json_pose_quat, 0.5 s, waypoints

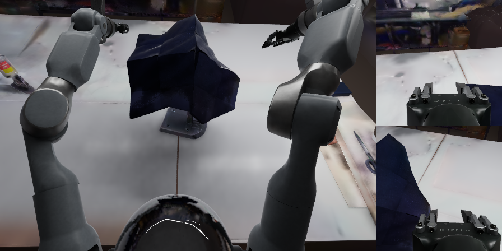R 714 -359 525, 60 18 -78, 28 -96 0, 49. L 912 253 470, 86 -11 -49, -12 -99 0, 50. Camera 2 -4 972, 58 -5 -81, -2 -100 4
{"right": {"position": [0.714, -0.359, 0.525], "rotation": [0.049, -0.934, -0.131, -0.330], "gripper": 0.049}, "left": {"position": [0.912, 0.253, 0.470], "rotation": [0.030, 0.862, -0.054, 0.504], "gripper": 0.050}}

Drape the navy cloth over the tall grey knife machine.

{"right": {"position": [0.686, -0.386, 0.559], "rotation": [0.046, -0.933, -0.129, -0.333], "gripper": 0.050}, "left": {"position": [0.896, 0.293, 0.496], "rotation": [0.029, 0.862, -0.054, 0.504]}}
